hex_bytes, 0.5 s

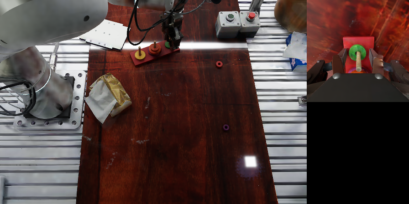R 58 820 574, 1 100 0, 38 0 -93, 44. Camera 847, 0 93 38, 100 0 0

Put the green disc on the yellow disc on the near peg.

80B8028128008077FAF34
